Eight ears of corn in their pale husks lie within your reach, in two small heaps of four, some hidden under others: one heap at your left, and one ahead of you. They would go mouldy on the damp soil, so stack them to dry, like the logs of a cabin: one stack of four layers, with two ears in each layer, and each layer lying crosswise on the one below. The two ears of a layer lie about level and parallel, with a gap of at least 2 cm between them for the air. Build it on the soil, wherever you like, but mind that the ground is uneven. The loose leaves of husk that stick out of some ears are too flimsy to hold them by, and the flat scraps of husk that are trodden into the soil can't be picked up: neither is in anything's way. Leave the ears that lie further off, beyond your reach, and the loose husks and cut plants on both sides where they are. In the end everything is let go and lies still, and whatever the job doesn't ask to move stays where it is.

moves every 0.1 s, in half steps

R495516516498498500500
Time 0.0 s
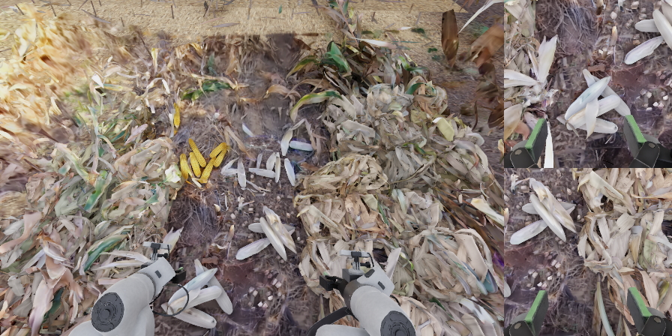C552 R575715299503587550600500495091e552673150 L428720306501588547600502494090e436675156

R492530533498494502500
R482560567494486504500
R473586598490478507500
R465610626485468511500
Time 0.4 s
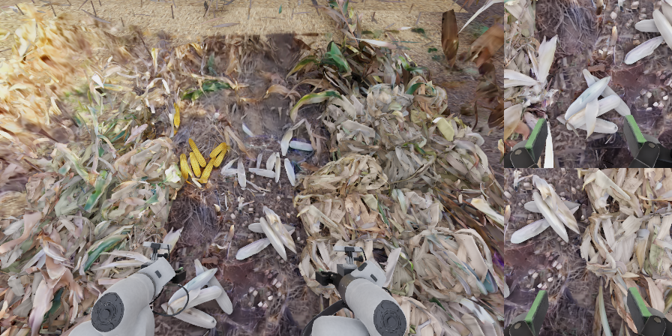C552 R573723306499587549600501500091e556667157 L428720306501588547600502494090e436675156

R464624644481464511500
R467628656479462511500
R469628664478464509500
R473626668478464509500
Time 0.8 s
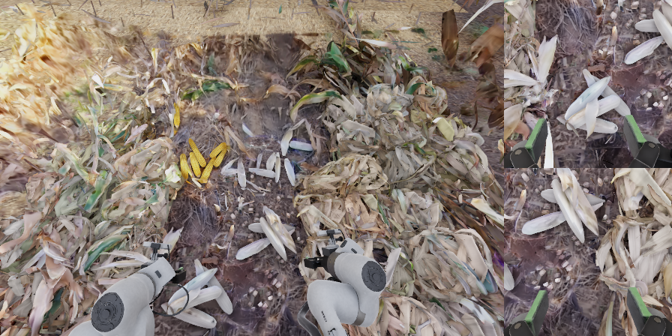C552 R566741323484591539598509519091e565653184 L428720306501588547600502494090e436675156

R475628670480464507500
R478628672480462505500
R480628673482462503500
R478628674482462503500
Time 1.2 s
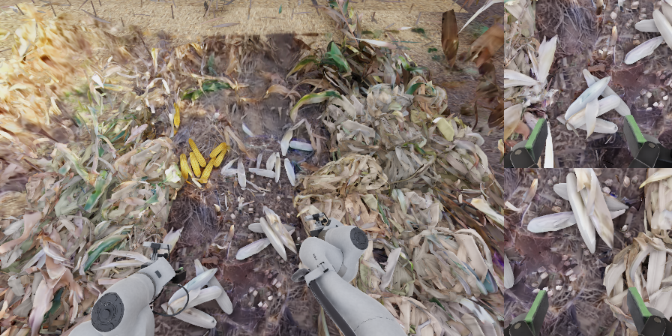C552 R561759343472592526592518534091e563649220 L428720306501588547600502494090e436675156

R476630672482462503500
R473632670482460505500
R471634668482460505500
R469638664482460509500
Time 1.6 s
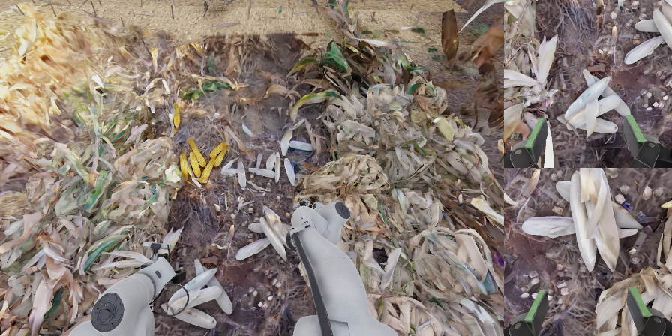C552 R556777364466593512584524549091e552661253 L428720306501588547600502494090e436675156

R467640662483460511500
R468634648485462511500
R468626636487466511500
R470604608491474511500
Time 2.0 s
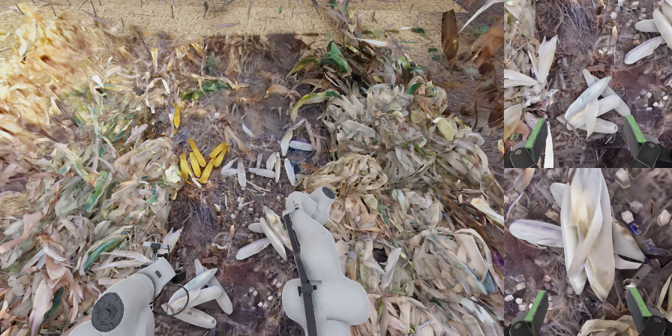C552 R551797381462593497574532560091e551683276 L428720306501588547600502494090e436675156

R473582584494482508500
R481546557496488506500
R488516537498492506500
R493496524500496506500
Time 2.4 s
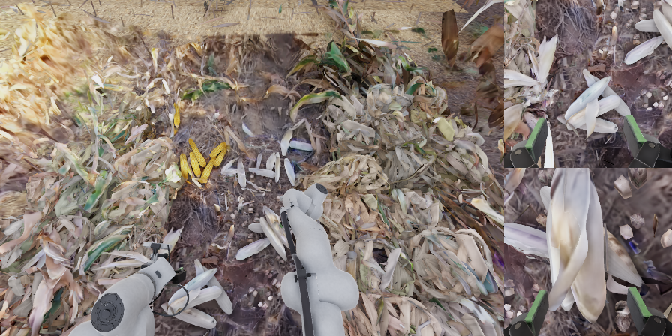C552 R548807388461592493570534563091e552697284 L428720306501588547600502494090e436675156

R497486518
R497486512
R496490508
R496496506
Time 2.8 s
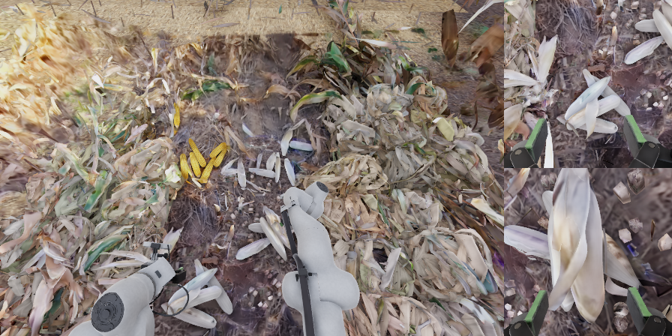C552 R548805389460591493569535564091e553698285 L428720306501588547600502494090e436675156

R498500504
R498504502
hold
hold
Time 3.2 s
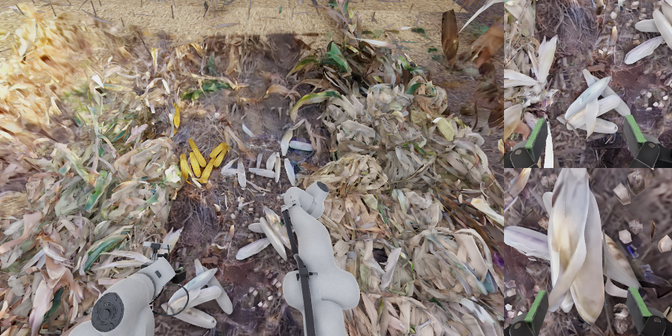C552 R548805390459591493568536564091e554699285 L428720306501588547600502494090e436675156

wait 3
R490518499
R482538497
R470566496
R462590498500500496500
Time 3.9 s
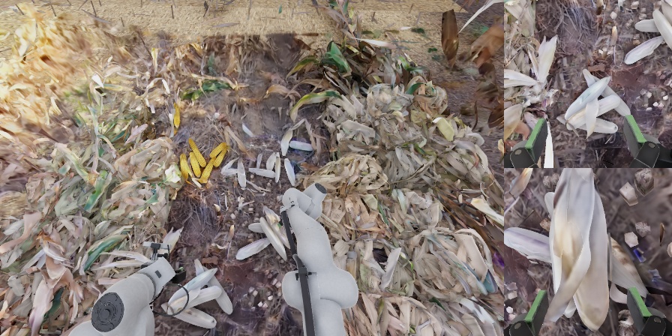C552 R545810388458590492568538563091e553701286 L428720306501588547600502494090e436675156

R464594500
R468588504502502494500
R476566507504502494500
R483548511504502496500
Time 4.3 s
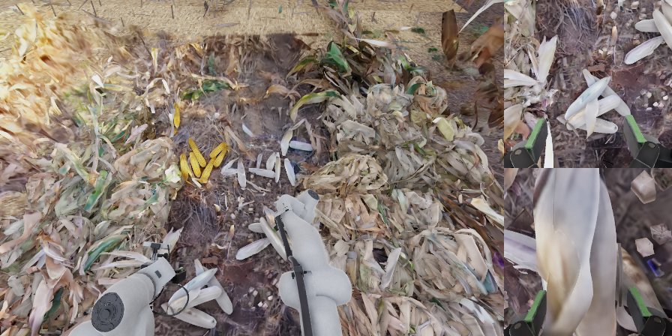C552 R540822387458590490567538563091e551707288 L428720306501588547600502494090e436675156

R493526512506502496500
R497512512506502496500
R501506512504502496500
R501504510504502496500
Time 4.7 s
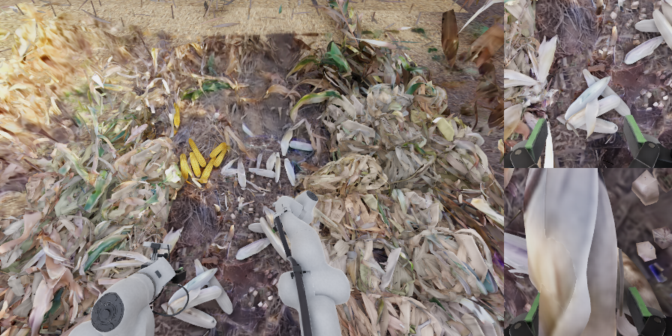C552 R539824387458590491568538563091e551708288 L428720306501588547600502494090e436675156

R500504508504502496500
R500506506
R500506506
R500506502
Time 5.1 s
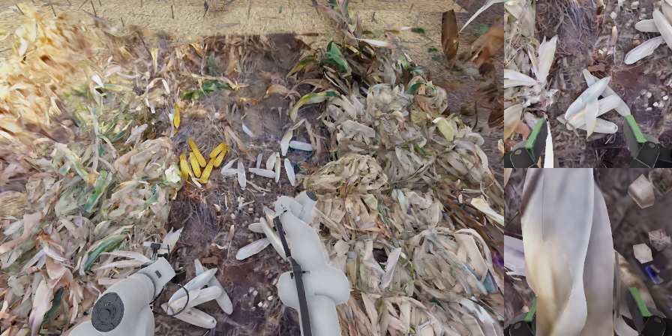C552 R539825389459591492568536564091e551708288 L428720306501588547600502494090e436675156

hold
hold
hold
R502498498
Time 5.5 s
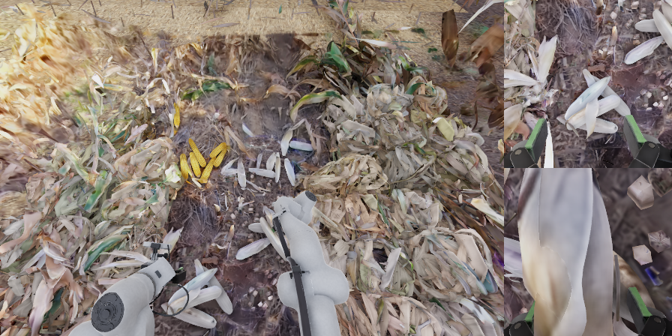C552 R539825389460591493569536564091e551709288 L428720306501588547600502494090e436675156

R502498496
R502498496
R502498496
R502498496
R502498496
R502498496500500500460
R502498498500500500460
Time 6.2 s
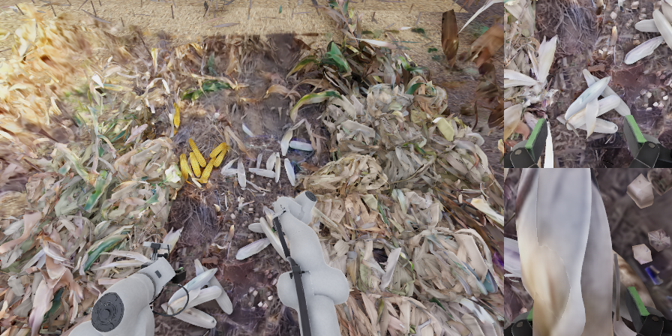C552 R539825389460591493569536563083e550709288 L428720306501588547600502494090e436675156

R502496498500500500460
R500496498500500500460
R504498500500500498460
R506502500500500500460
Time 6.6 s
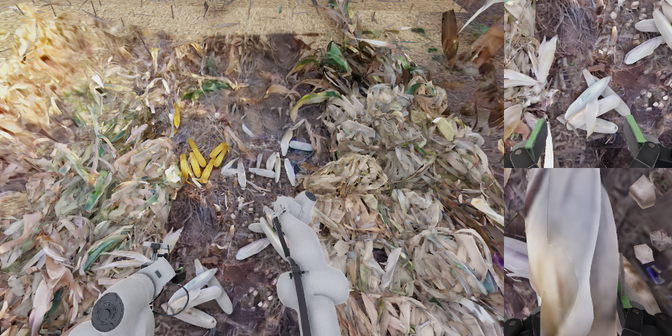C552 R538825388460591492569536563065e550708288 L428720306501588547600502494090e436675156

R504502500500500500460
R504502500500500500460
R508482500
R510462501
R512440491498506498490
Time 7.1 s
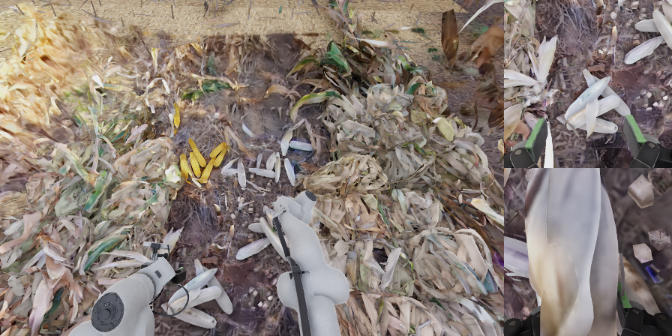C552 R539824389460591493569535563065e550707288 L428720306501588547600502494090e436675156

R511418481498510498490
R499418438492532494490
R488428398487552491490
R476452361481566487490
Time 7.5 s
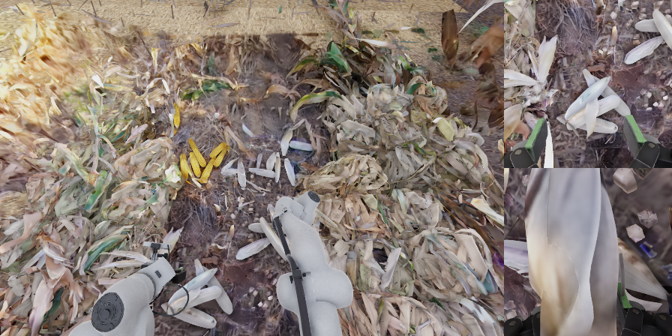C552 R542817384463593497581534548065e548696283 L428720306501588547600502494090e436675156

R469468337479574487490
R466482328479578487490
R468488328481580487490
R470490331481582489490
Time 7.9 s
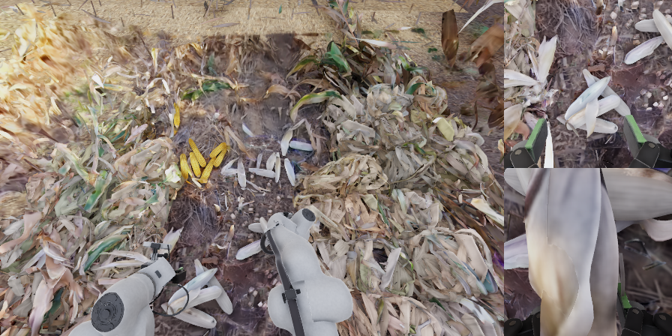C552 R538819362471596500595529509065e540680273 L428720306501588547600502494090e436675156

R471492337483582489490
R471492343483582489490
R472492349483580487490
R470496355483580487490
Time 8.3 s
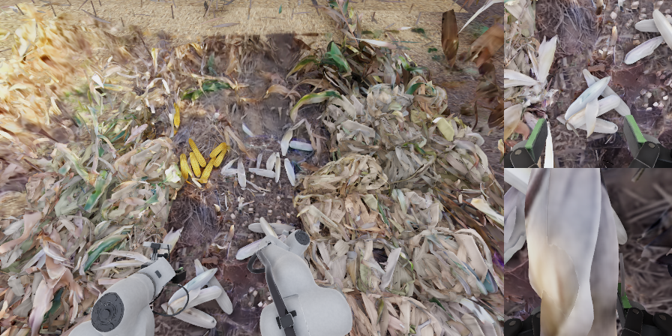C552 R536822338480598501592519466065e534672263 L428720306501588547600502494090e436675156

R468498360485580489490
R468504364485582489490
R469508368485582489490
R471516377485576489490
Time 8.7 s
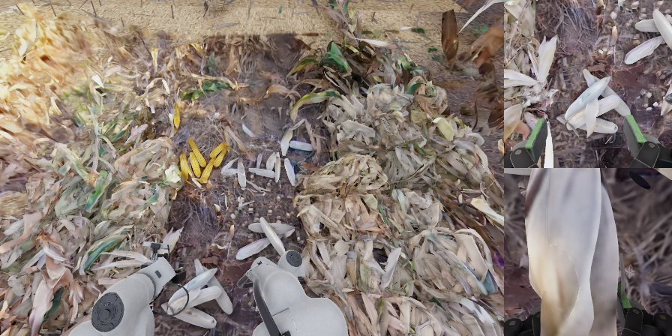C552 R534826316489599498571506430065e529668255 L428720306501588547600502494090e436675156

R470524388487572489490
R474532423492552494490
R475540455496534498490
R479530489500516500490
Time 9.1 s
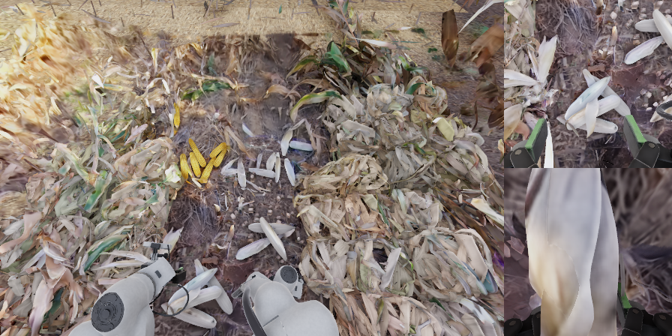C552 R532831301493600495550499413065e524668253 L428720306501588547600502494090e436675156

R482520509500508502490
R483512517
R479506523
R477502525502502506490
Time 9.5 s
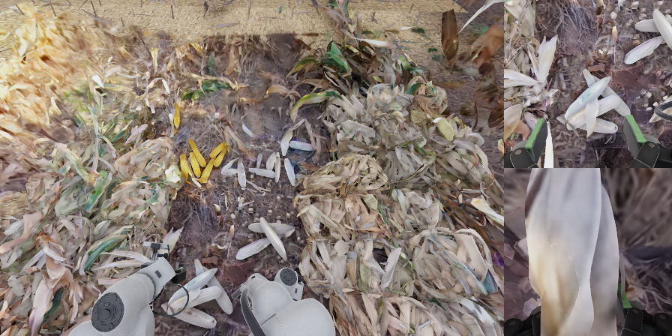C552 R533833300494600495548498412065e523669254 L428720306501588547600502494090e436675156

R475502523502502506490
R479502521
R487504513
R494504506
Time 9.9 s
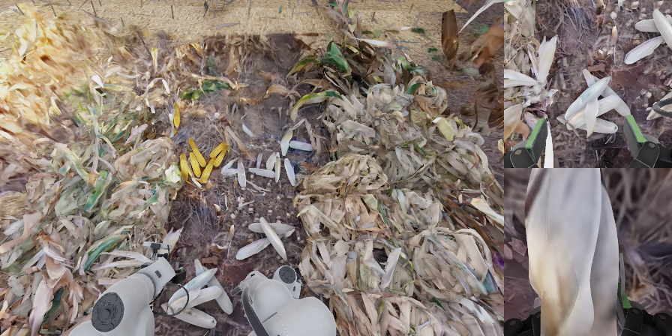C552 R530833303492600496547500412065e524669255 L428720306501588547600502494090e436675156

R498504500
hold
hold
hold
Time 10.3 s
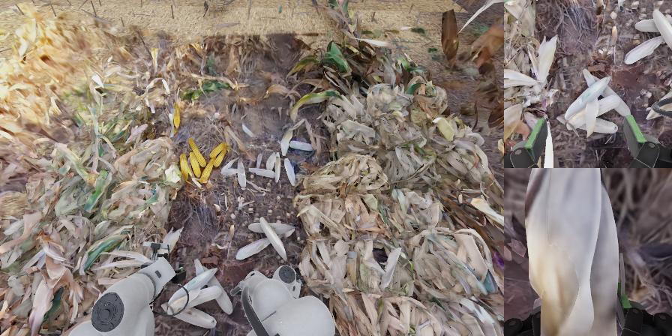C552 R530833303492600496547500412065e523670255 L428720306501588547600502494090e436675156

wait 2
R498508498
R496518496498498502490
R498526496
R500532500
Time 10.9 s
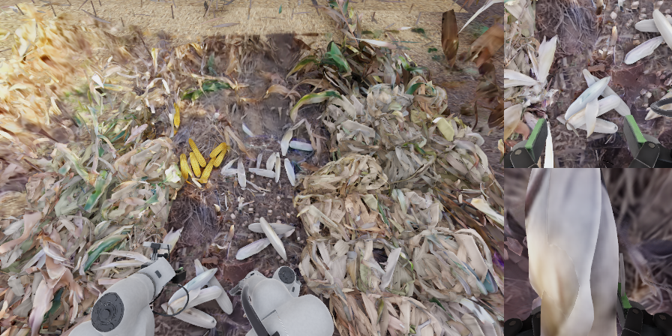C552 R529835302491599495547500412065e523671256 L428720306501588547600502494090e436675156

R504532502
R504528504
R506524506
R506518506
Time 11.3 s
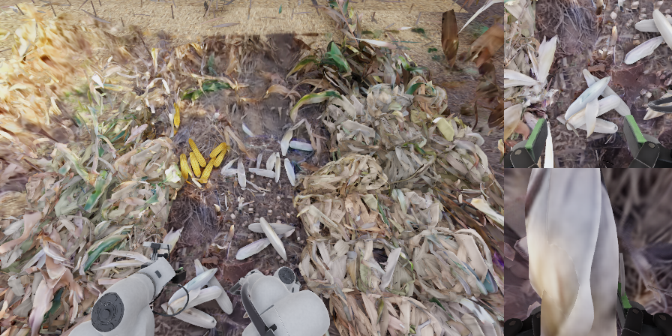C552 R529839302491599494547499412065e522674259 L428720306501588547600502494090e436675156

R506512506
R506508506
R504508506
R504508506
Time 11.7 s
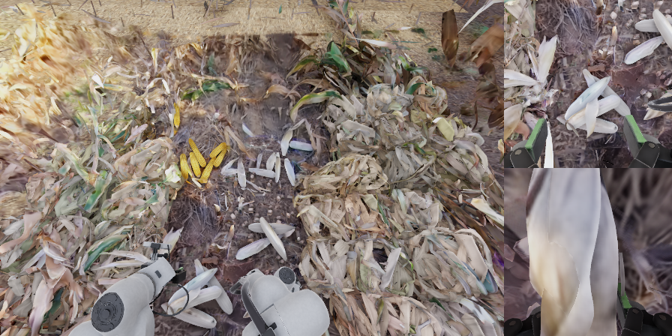C552 R529839302490599494547499412065e523674260 L428720306501588547600502494090e436675156

R504508506502496500526
R504508506502496500526
R504508506502496498526
R506508504502498498520
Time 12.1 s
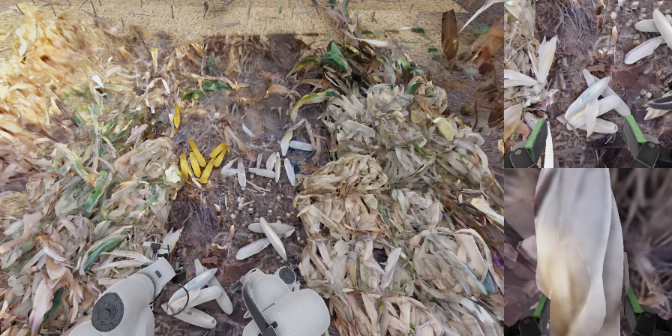C552 R529839303490599495547500412086e523674260 L428720306501588547600502494090e436675156

R506506500500498498510
R506504496
R504502496
hold
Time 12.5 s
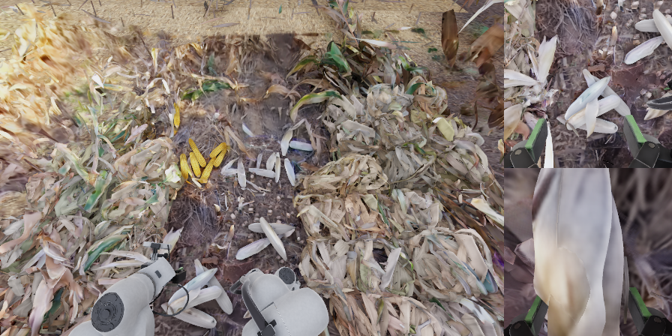C552 R529840303491599495548500412091e523675261 L428720306501588547600502494090e436675156

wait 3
R502478500
R504458502
R506436502
R506418498
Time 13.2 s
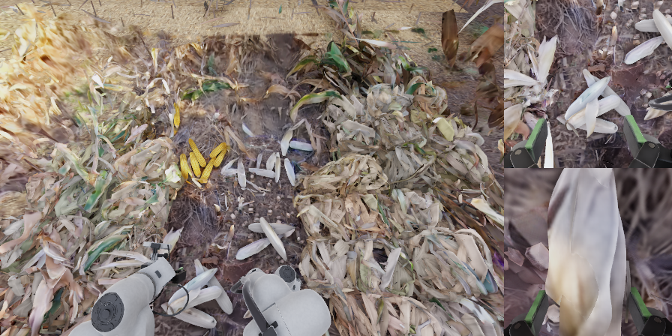C552 R531837305492600496549500413091e524673259 L428720306501588547600502494090e436675156

R502402504502490502500
R498394508502476502500
R496400530506456502500
R497410548508442502500
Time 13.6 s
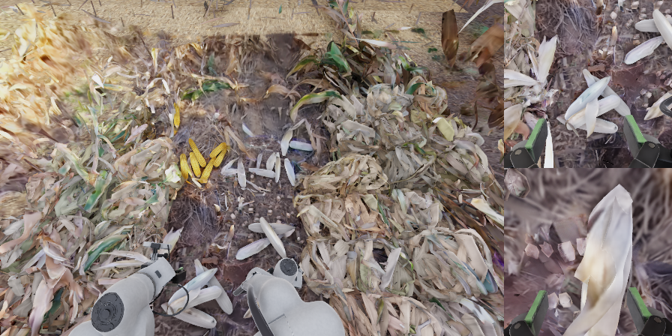C552 R533825313494600500563504422091e528666252 L428720306501588547600502494090e436675156

R498426564510432499500
R502440574512424499500
R503452586512422497500
R507460594512420497500
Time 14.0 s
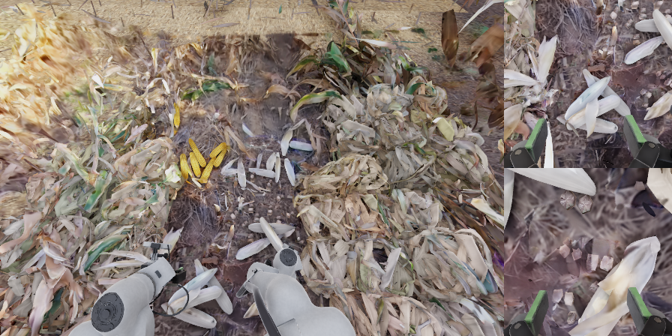C552 R533816326495600507587508452091e532663251 L428720306501588547600502494090e436675156

R510464602512420497500
R508470604512420497500
R506476606512420495500
R504482608512418495500
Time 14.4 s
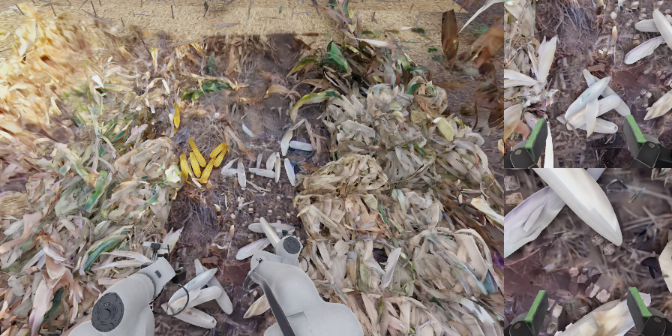C552 R535810342493599515599508492091e536664254 L428720306501588547600502494090e436675156

R502488608512418493500
R500492610512418493500
R500498614512418493500
R499502616512418495500
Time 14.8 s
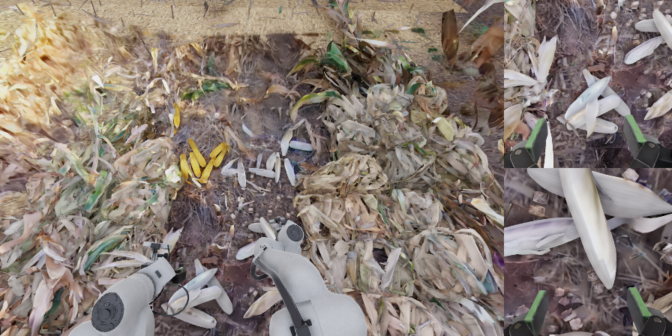C552 R536807359489597521594503533091e541667261 L428720306501588547600502494090e436675156

R498518600508434496500
R495530582506452498500
R493532550502470498500
R487526527498482498500
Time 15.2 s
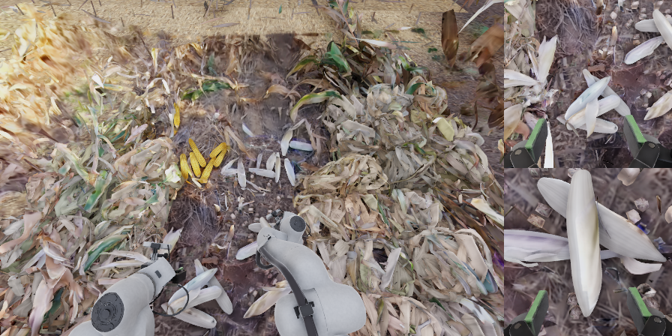C552 R537809370486596523584500554091e544673268 L428720306501588547600502494090e436675156

R489514513496490498500
R488504505496494500500
R490500501
R492498498
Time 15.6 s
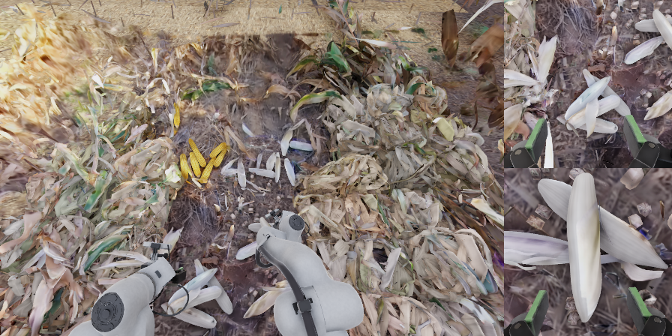C552 R536810372486596522583500556091e544675269 L428720306501588547600502494090e436675156

R496500498
hold
hold
hold
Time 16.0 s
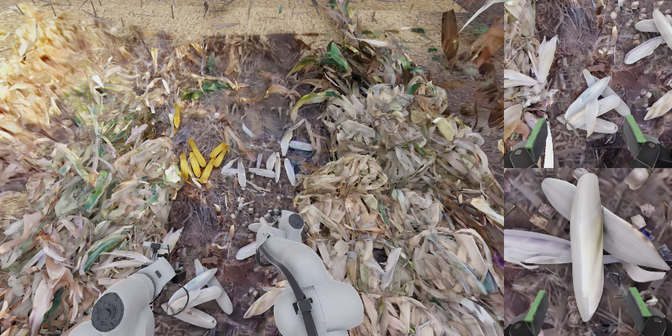C552 R535810372485597520582501557091e544675269 L428720306501588547600502494090e436675156

hold
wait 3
R496522504
R493544510
R487574519
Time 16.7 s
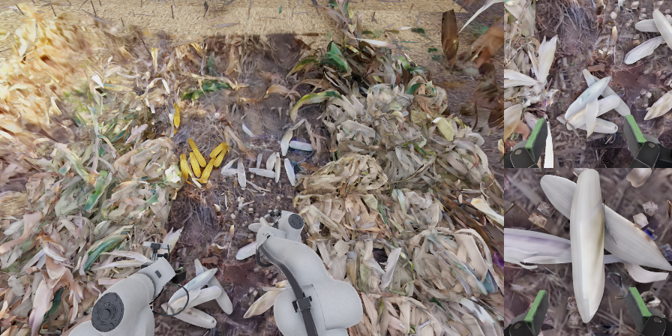C552 R535813371485597519582501557091e544677271 L428720306501588547600502494090e436675156

R485596527
R486598531
R488594535506504500500
R490572533506504500500
